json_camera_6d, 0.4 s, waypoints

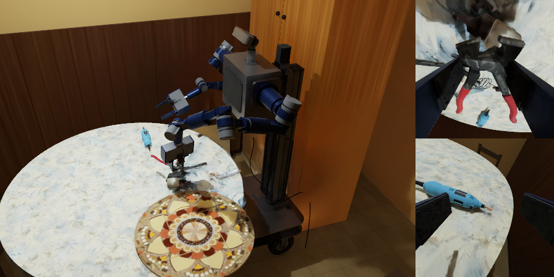R -287 -159 2262, -87 49 -3, -43 -73 53, 86. L -154 138 1857, -9 67 74, -85 33 -40, 50. Camera 1275, 0 -83 -56
{"right": {"position": [-0.287, -0.159, 2.262], "rotation": [-0.234, -0.477, -0.847, -0.430, -0.731, 0.530], "gripper": 0.086}, "left": {"position": [-0.154, 0.138, 1.857], "rotation": [0.513, 0.664, -0.544, -0.854, 0.332, -0.400], "gripper": 0.050}}

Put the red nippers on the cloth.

{"right": {"position": [-0.288, -0.160, 2.264], "rotation": [-0.235, -0.477, -0.847, -0.430, -0.731, 0.531], "gripper": 0.086}, "left": {"position": [-0.269, 0.133, 1.902], "rotation": [0.741, 0.562, -0.367, -0.655, 0.483, -0.582], "gripper": 0.008}}
